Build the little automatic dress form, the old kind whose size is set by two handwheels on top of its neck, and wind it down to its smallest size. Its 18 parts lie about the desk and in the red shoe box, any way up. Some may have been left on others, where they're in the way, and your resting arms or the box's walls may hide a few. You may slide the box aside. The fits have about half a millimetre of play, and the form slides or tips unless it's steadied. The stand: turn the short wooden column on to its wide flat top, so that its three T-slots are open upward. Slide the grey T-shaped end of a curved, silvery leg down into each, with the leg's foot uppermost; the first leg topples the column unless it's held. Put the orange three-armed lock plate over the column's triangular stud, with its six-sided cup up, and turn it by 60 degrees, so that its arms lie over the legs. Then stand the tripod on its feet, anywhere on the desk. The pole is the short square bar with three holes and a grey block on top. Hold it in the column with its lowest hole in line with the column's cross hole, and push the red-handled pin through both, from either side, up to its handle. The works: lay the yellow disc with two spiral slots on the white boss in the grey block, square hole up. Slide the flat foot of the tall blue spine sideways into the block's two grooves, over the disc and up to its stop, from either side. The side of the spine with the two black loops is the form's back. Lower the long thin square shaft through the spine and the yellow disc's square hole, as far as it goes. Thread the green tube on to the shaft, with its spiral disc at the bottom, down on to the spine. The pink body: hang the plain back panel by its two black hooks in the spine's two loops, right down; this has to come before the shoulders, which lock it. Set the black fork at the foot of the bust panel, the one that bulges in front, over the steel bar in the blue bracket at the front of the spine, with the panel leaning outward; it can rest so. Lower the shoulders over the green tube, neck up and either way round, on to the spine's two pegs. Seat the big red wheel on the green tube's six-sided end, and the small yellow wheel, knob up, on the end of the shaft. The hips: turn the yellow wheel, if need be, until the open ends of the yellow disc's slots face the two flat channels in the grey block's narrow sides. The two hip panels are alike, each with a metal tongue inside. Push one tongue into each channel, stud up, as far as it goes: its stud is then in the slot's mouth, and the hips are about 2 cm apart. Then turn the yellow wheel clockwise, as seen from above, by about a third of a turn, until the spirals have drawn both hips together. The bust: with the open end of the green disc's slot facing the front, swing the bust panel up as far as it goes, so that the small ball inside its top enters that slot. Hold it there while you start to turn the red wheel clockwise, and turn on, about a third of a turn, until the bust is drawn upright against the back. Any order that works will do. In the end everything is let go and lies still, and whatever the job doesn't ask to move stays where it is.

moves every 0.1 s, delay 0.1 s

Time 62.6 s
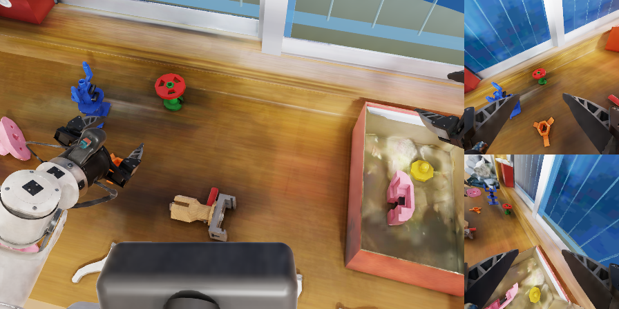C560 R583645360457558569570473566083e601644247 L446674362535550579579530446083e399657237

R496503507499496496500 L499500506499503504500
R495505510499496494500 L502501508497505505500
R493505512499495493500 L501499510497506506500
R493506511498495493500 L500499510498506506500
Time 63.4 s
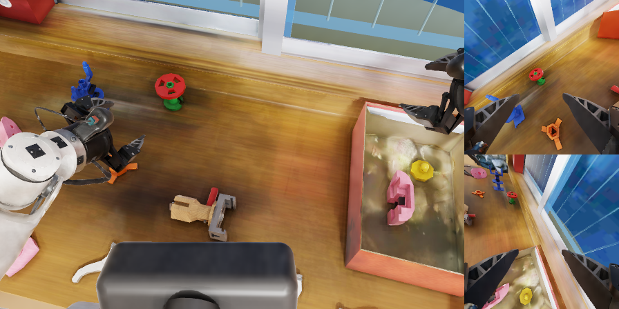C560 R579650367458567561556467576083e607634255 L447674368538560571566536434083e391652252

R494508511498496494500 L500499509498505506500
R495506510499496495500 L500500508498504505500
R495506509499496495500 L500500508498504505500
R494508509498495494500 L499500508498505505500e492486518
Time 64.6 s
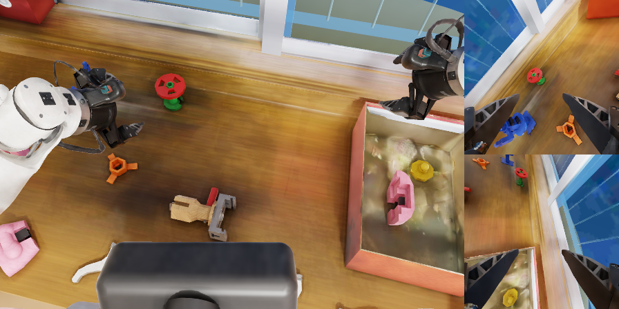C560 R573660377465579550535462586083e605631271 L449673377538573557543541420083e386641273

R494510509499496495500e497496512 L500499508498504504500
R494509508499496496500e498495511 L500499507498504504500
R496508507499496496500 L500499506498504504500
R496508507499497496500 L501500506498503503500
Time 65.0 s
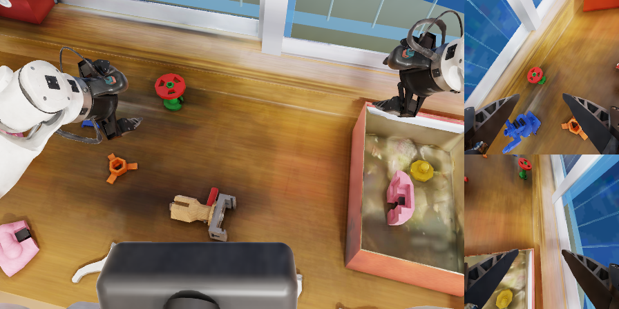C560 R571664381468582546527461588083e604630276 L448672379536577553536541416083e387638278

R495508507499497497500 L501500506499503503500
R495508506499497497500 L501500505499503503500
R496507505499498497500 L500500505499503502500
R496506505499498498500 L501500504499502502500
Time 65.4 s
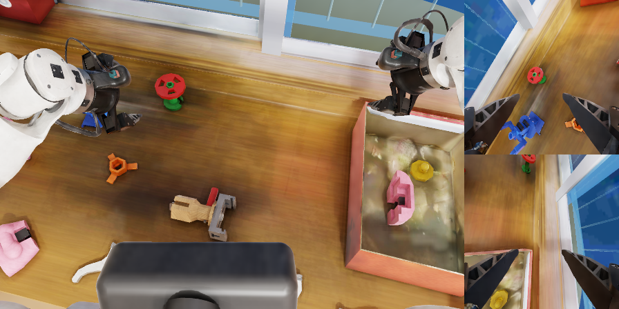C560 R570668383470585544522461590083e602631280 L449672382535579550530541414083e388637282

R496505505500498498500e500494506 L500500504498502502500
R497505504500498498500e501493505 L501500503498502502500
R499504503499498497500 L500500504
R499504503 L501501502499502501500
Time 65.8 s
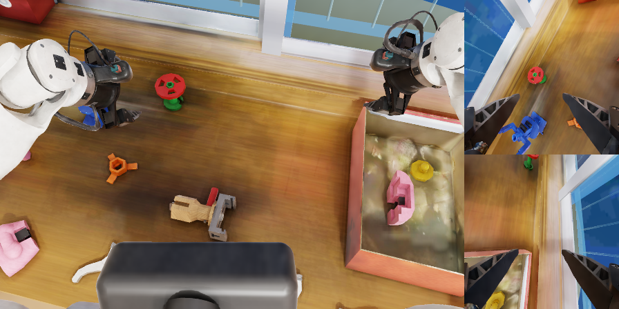C560 R568670385472586542519462590083e601630282 L449672383534581548527541413083e389635285

R497503503500498499500 L500501502
R499502502 L500500503499502502500
L501500503499502503500
L501499504499502502500
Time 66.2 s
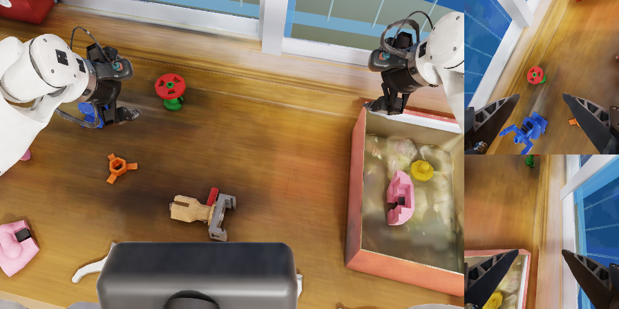C560 R568672385472587541517462591083e600629283 L449672384533582546523540411083e390635287

L501500504499502502500
Re503494500 L500500504499502502500
Re503493500 L501500504499503502500
R502499500 L501500504499503503500
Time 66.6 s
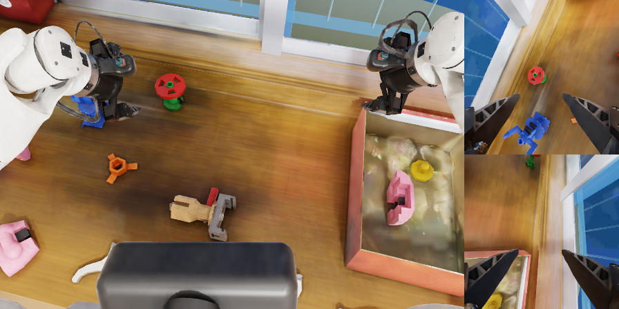C560 R568672386472587541516462591083e601629283 L449672386532584544519540410083e391633290

L501500504498502503500
L501500504498502502500
L500500504499502502500
L500501503499502502500
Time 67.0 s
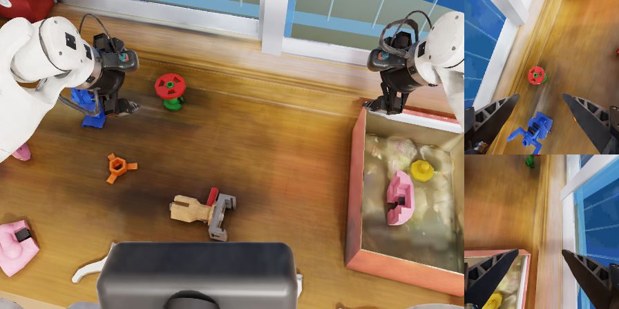C560 R568671386472587541516462591083e601628283 L449671387530586541515539409083e392632293

hold
hold
hold
hold
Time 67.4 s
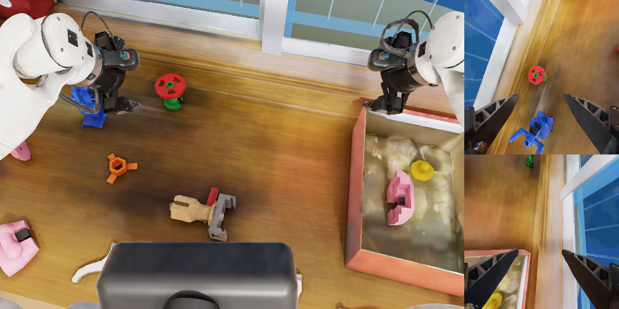C560 R568671386472587542516462591083e601628283 L449671388530587540513538409083e393630294

hold
Le494486501
Le488473502
L495499501e487466502
L496499501e490465502
L496499501e492465502
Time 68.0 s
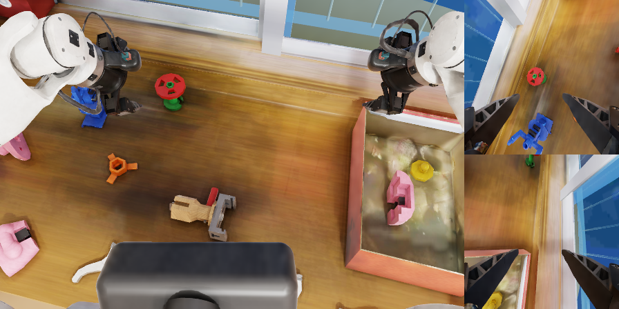C560 R568671386472587542516462591083e601628283 L450672388531587540513538408083e389621295

L497499502e495465503
L497499501e498465503
L496499501e500464503
L496498501e502464503
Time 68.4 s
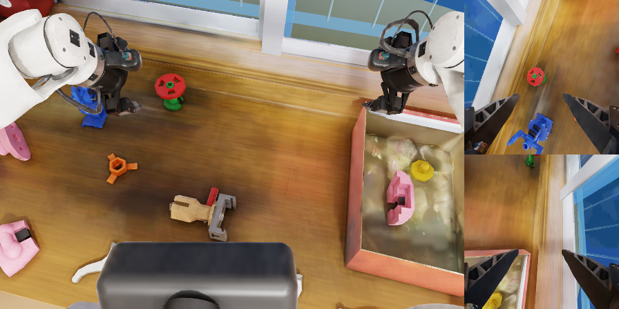C560 R568671386472587542516462591083e601628283 L450672388530587540513538408083e388606297

L498498501e506465504
L499499501e508465504
L498499501e511466505
L498499501e513467504
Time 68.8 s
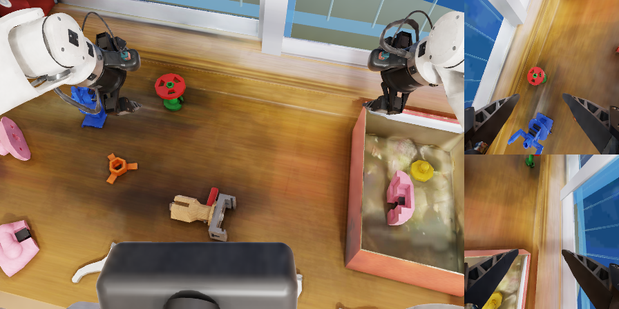C560 R568671386472587542516462591083e601628283 L450672388530587540513538408083e391592298

L498499501e515469505
L498499501e518470505
L498499501e519471505
L498499501
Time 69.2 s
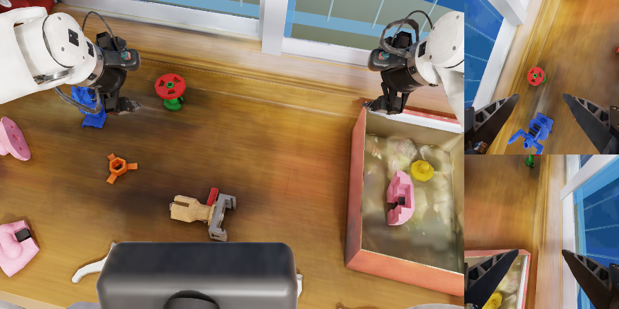C560 R568671386472587542516462591083e601628283 L450672388530587540513538408083e397579300

L498500501
hold
hold
Re506486499
Re511472499
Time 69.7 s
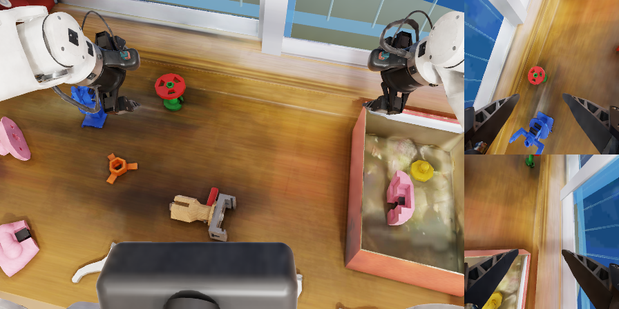C560 R568671386472586542516462591083e602626283 L449671388530587540513538408083e399576301

R503500500e511466500
R503500500e508465501
R503500500e506464502
R503500500e503463503
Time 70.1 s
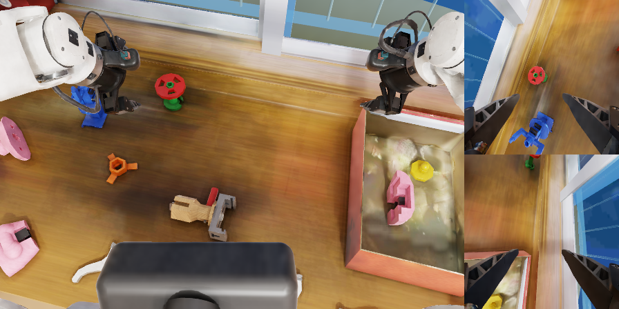C560 R567672386471586542517462591083e605614283 L449671388530587540513538408083e399576301

R504499500e500463504
R504499500e498464504
R503499500e495464506
R502499500e492464507
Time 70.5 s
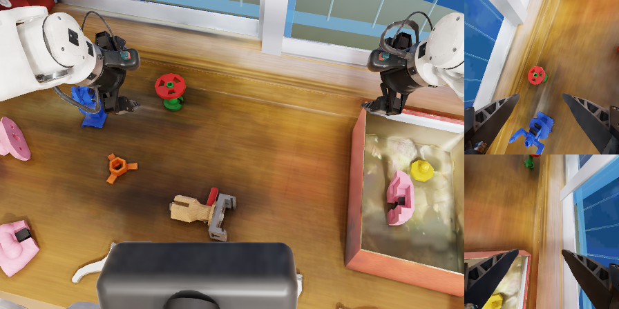C560 R567672385471586542517462591083e605599285 L449671388530587540513538408083e399576301

R503498501e489465508
R503498501e487466508
R504499500e484468509
R504499500e482469509
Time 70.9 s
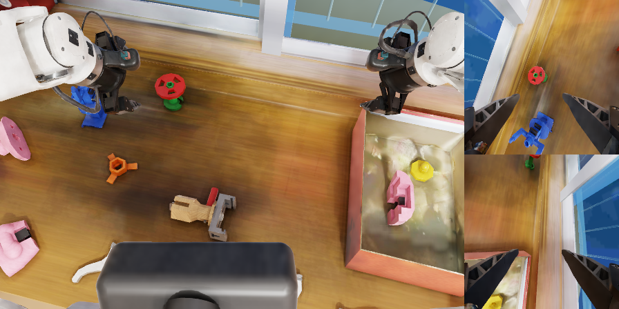C560 R567672386471586542517462591083e601586288 L449671388530587540513538408083e399576301

R503500500e485478507
R503500500
hold
hold
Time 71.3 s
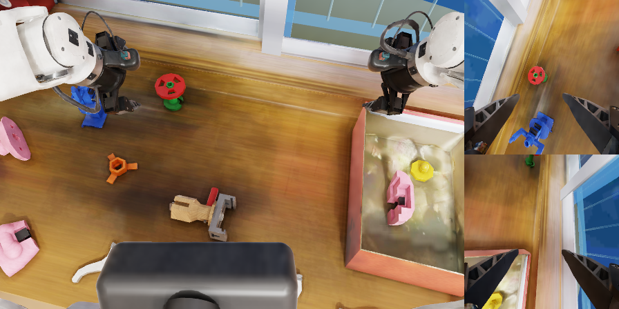C560 R568672385472587542517462591083e596578291 L449672388530587540513538408083e399576301

hold
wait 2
L503504489501503499484
L507509479502505498484
L509514470501506497491
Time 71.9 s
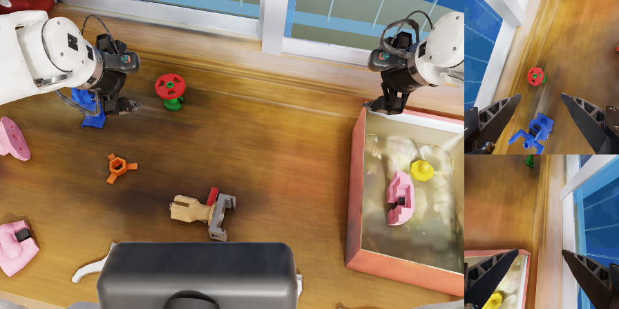C560 R568671386472587542516462591083e596578291 L450672386531586541511540409072e398576300

L511514468501508496500
L511515466501508496500
L508510477501504498500
L509510477501505498500
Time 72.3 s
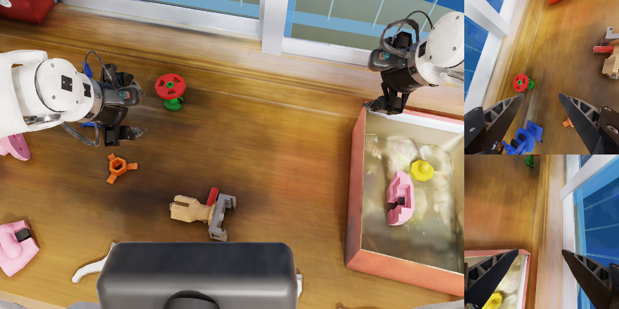C560 R568671386472587542516462591083e596578291 L454678374539583539504541409067e392579295

L510511473502507497500
L510515466500507496500
L508509477500505497500
L508510478501505498500
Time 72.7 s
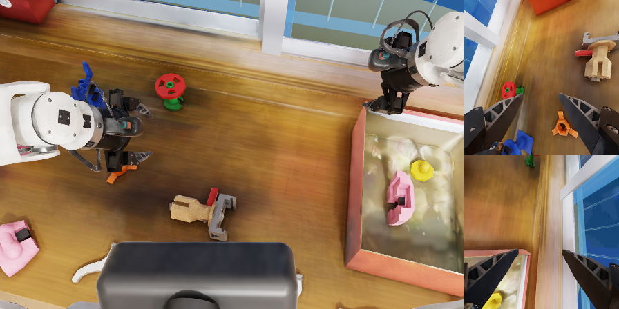C560 R568671386472587542516462591083e596578291 L457683364546581537497543410067e389581292

L510512473502506497500
L511516465501507496500
L508510477500505497500
L508510477500505498500
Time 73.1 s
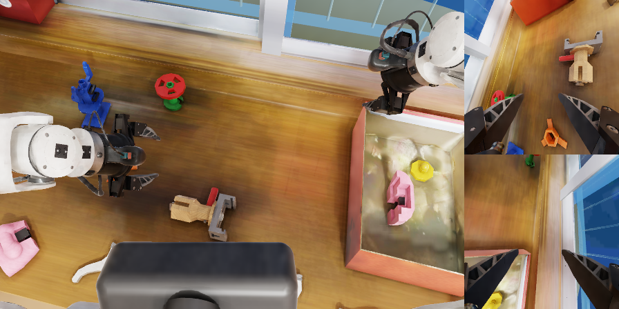C560 R568671386472587542516462591083e596578291 L461688353552578535492546411067e386584289

L510512472502507497500
L511515466501507496500
L507510477500504497500
L506507482500503498500
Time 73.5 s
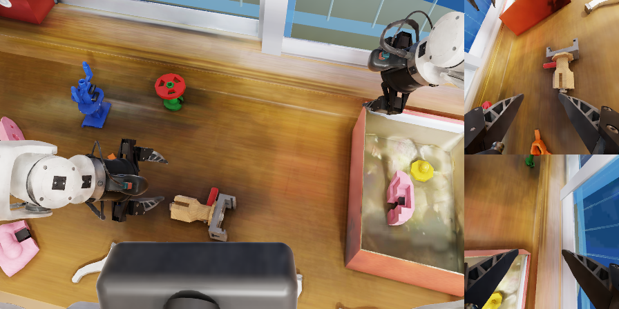C560 R568671386472587542516462591083e596578291 L464692343558575532486548413067e384587288

L506507483501504498500
L506507482500504498500
L505506487500503499500
L504504490
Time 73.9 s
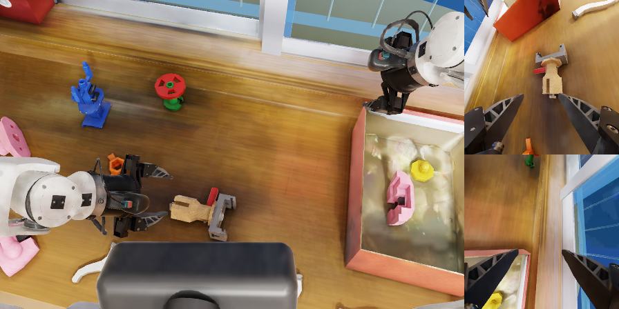C560 R568671386472587542516462591083e596578291 L466695337561573530482549415067e383588288

L503504490500502499500
L503503491
L503503493501501499500
L503502493501502499500
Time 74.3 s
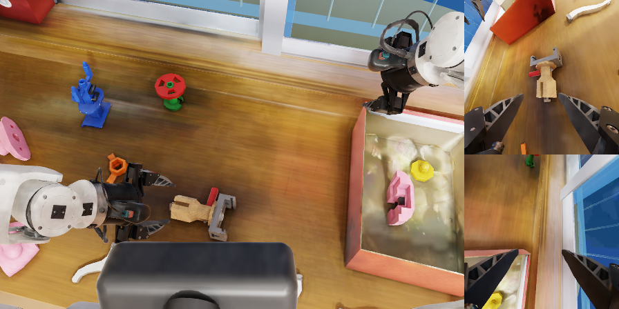C560 R568671386472587542516462591083e596578291 L467697334563573529481550416067e383589288

L502503492
L502502495
L501501497
hold
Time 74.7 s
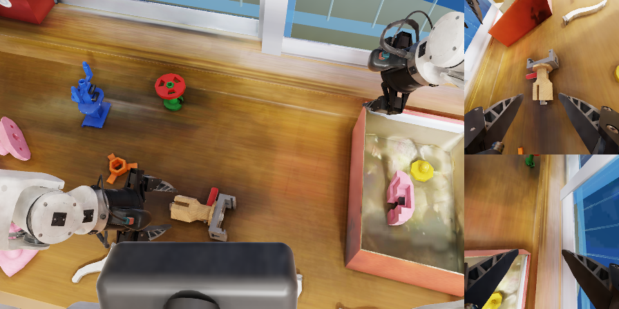C560 R568671386472587542516462591083e596578291 L468698331563572528480550416067e383590289

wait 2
L503503500
L506507502
L510512504499501501500
L512514505
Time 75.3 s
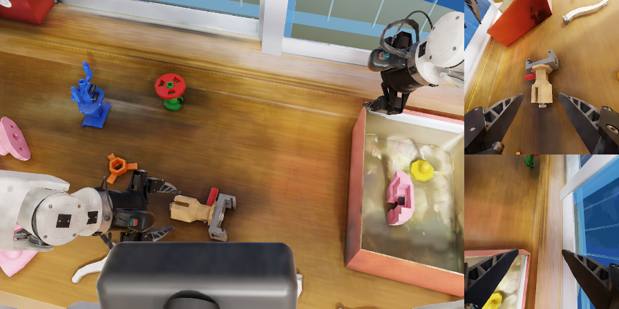C560 R568671386472587542516462591083e596578291 L470700332563572527480550416067e385592291

L509511505
L507510504
L506509504
L506507503
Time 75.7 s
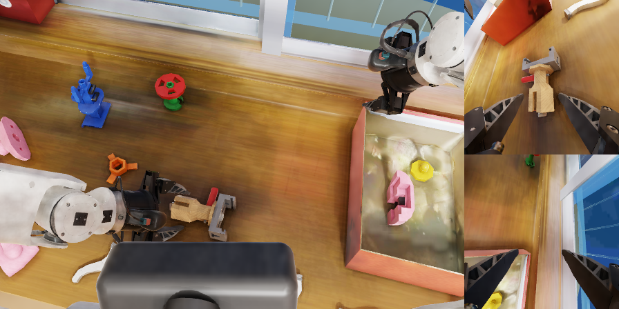C560 R568671386472587542516462591083e596578291 L474704333563573527479549416067e389594297

L505506503
L504504503
L503504503
L504505503
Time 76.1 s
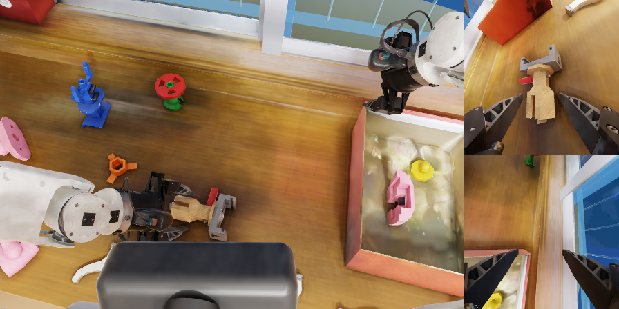C560 R568671386472587542516462591083e596578291 L476706334563573527479549416067e391596300

L504505503
L502503502
hold
L500501500500500500460
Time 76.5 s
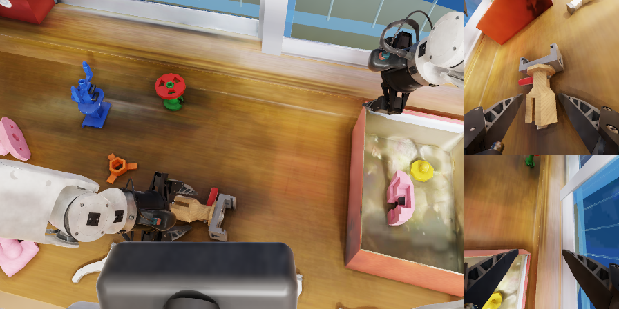C560 R568671386472587542516462591083e596578291 L477708335563573527479550416067e392597301

L500501500500500500460
L500500501500500500460
L500500500500500501460
L500500500500500501460
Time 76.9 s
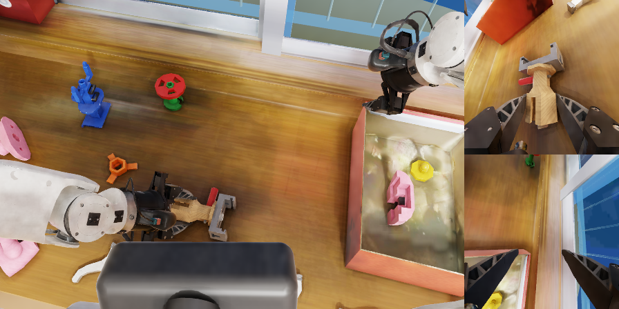C560 R568671386472587542516462591083e596578291 L477708335563573527479550416046e392597301

L500500500500500500460
hold
hold
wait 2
R496499497502497500462
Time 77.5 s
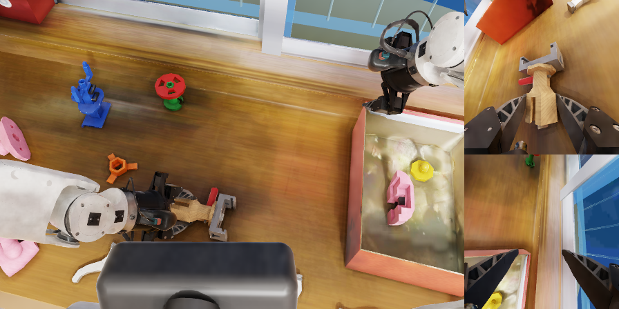C560 R568671386472587542516462591083e596578290 L477708335563573527479550416046e392597301

R492497493504494500462
R489497491505492500476
R489496491505491500494
R489496490505491500500
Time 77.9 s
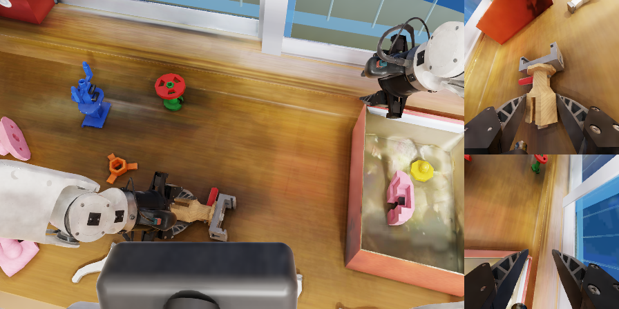C560 R565670383469584544507456590046e598577288 L477708335563573527479550416046e392597301

R491497491504493500500
R490497491504492500500
R489496491505491499500
R489496491505492500500
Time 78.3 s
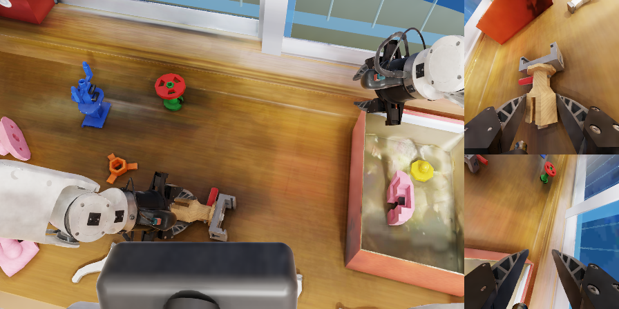C560 R560669380464582545495450587046e600577285 L477708335563573527479550416046e392597301

R490497492504493500500
R490497492504492500500
R489496491505491500500
R489496490505492500500
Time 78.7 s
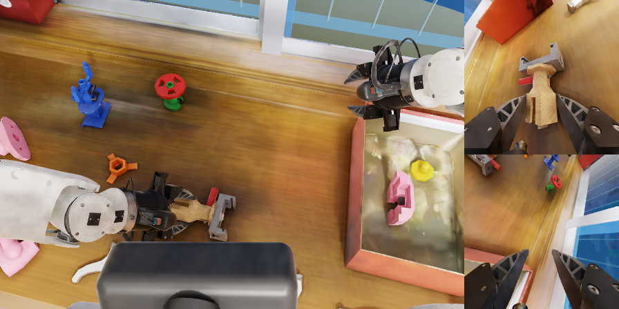C560 R556667377459579546484445582046e602577282 L477708335563573527479550416046e392597301

R490497491504493500500
R490497492505492500500
R489496491505491500500
R489496490505491500500
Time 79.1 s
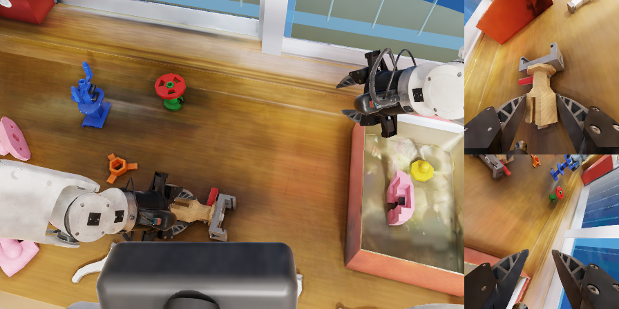C560 R552666373454576546474439575046e603577279 L477708335563573527479550416046e392597301

R490496492504493500500
R490497492504493500500 L500496500
R489496492505491500500 L500492500
R489497490505491500500 L502490500
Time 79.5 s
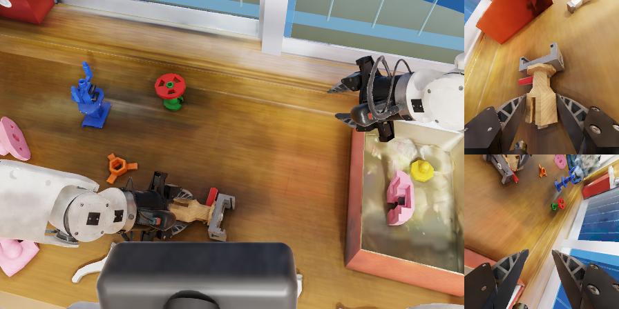C560 R547665370449574545464435567046e604578277 L477707335563573527479549416046e392597301

R490497492504493500500 L502491500
R491497493503494501500 L503488500502503499490
R492497493504494501500 L504485501503504499490
R492497493504494500500 L504484502504504499490
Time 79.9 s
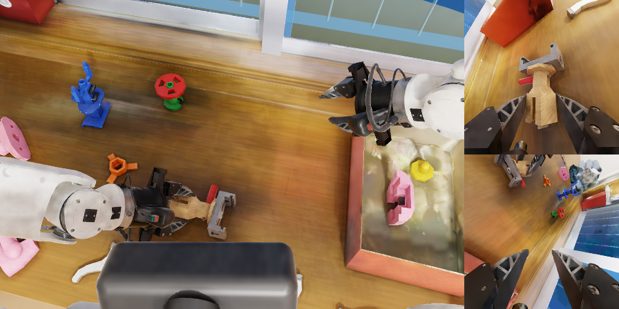C560 R544663367445571543457431558046e605579275 L477703335564572527477551417046e391594299

R491497493503494500500 L504484502504505499490
R492497494503494500500 L504485501504505499490
R494498495503496500500 L504488501503503499490
R493497494503494500500 L505489501504505499490
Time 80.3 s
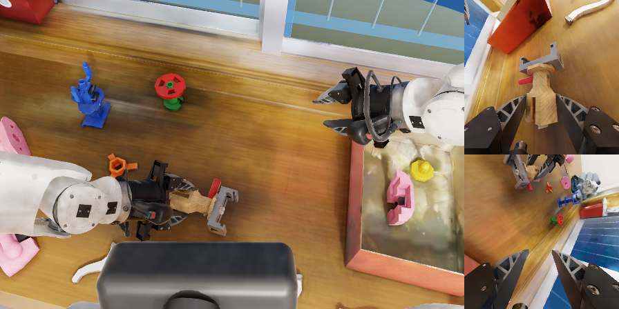C560 R541663364442570542451429551046e606579274 L478698336566570527473556422046e390591297

R490496492504492500500 L506487502506507498490
R489496491505491500500 L506487503506508498490
R489496492505492501500 L504488503506507499490
R489496492505493501500 L504488504507507499490
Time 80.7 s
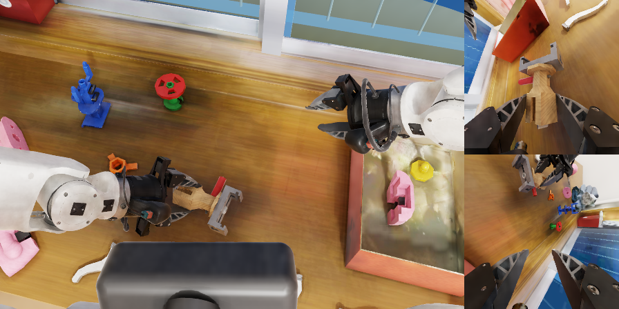C560 R537661361438568539445426540046e607580273 L480693336570567525466562429046e389590297

R489496491505492500500 L506487503507507498490
R488495491505491500500 L506486505507507498490
R489495493504492500500 L504488505506507498490
R489496492504492500500 L504488505506507499490
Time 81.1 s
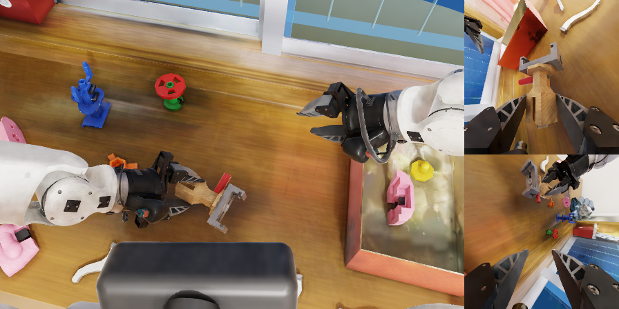C560 R533660358434565536441424528046e607581272 L482688337574563523460569439046e389588296

R489496490505491500500 L505487504507507499490
R488496489505491500500 L506486504507508498490
R489496492504493501500 L506487504506507498490
R489496492504492501500 L506487505506506499490
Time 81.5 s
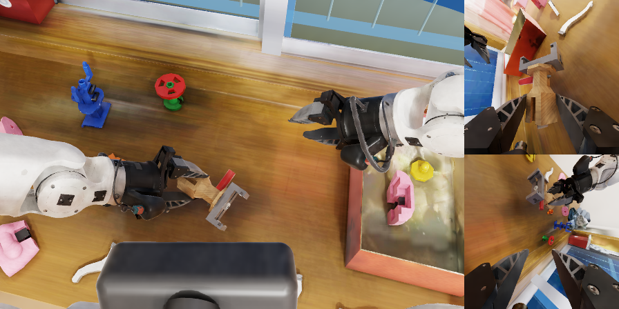C560 R528658354430564532437424515046e608581272 L483684338577560521455574450046e389586295

R489497490504491500500 L506486504507508498490
R488497490505491500500 L506485504508508498490
R489497491504492500500 L505488505506506499490
R489497491504492500500 L506487504506507498490
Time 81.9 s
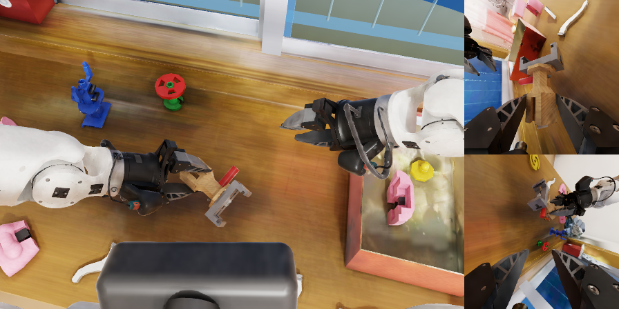C560 R524657351427562527436423501046e608581272 L485679339580557518452579462046e390585295

R489497491505492500500 L506486504507508498490
R488497489504491500500 L506485504507508498490
R489497490503492500500 L506487504507507498490
R489497491504492500500 L506487504507507499490
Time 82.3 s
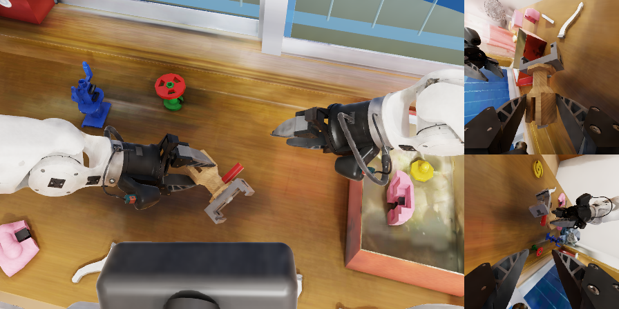C560 R520656347424561522436424489046e607581273 L487674340583554514450583475046e390584296

R488497490505491500500 L506486504506508499490
R488497490505491500500 L507485505507508498490
R489497491504492500500 L505488504507507498490
R489497491504492500500 L506487503506507498490
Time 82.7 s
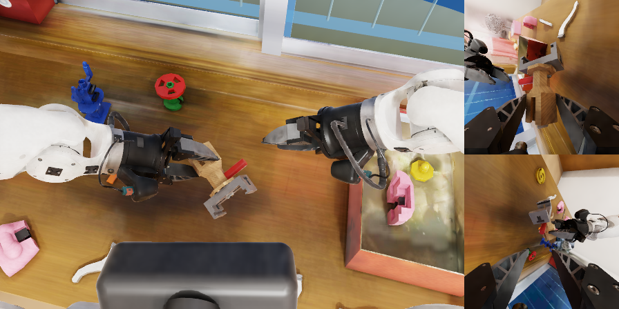C560 R516654344422560517437426475046e607581274 L489670342585551509450586488046e391583296

R489497490504491499500 L506486503506507498490
R489497490504491499500 L506486504507507498490
R489497491504492500500 L505488504506507499490
R493498494502495500500 L504492502503504499490
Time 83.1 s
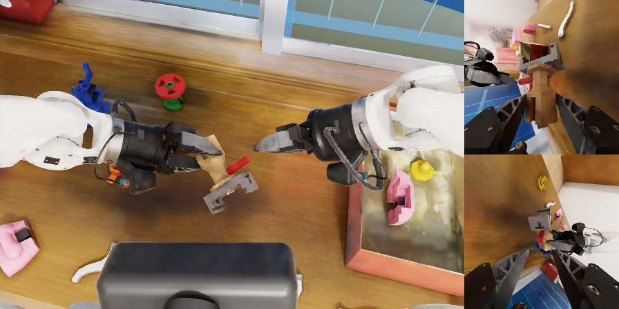C560 R512653340421560512440429463046e606580276 L491665342587549505451587501046e392582297

R494498495502496500500 L504492502504504499490
R493498494503495500500 L504491502505505499490
R492498493503494500500 L505490503504505499490
R493498493502494500500 L505490502504505499490
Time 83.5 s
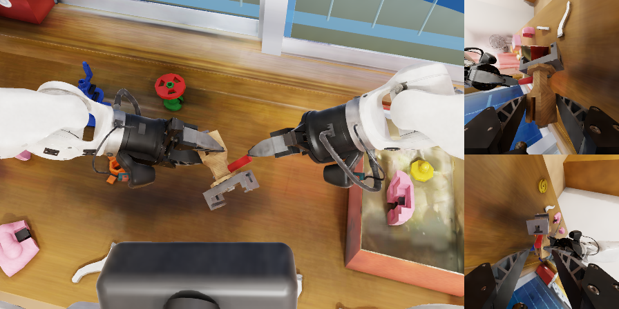C560 R509652338421561508443431456046e605579277 L492663343588548502452587509046e393582298

R494498494502495501500 L504491502504504498490
R494498495502496500500 L504492502503504498490
R495499496502497500500 L503493501503504499490
R496499497 L503495501
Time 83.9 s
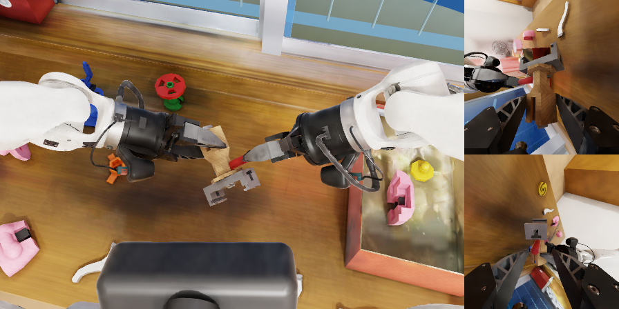C560 R507652336421561505446433450046e604579278 L493660344588547499454587516046e394582298

R498499498 L503495501
L504494501502502499490
L503493501503503499490
L503494501502503499490
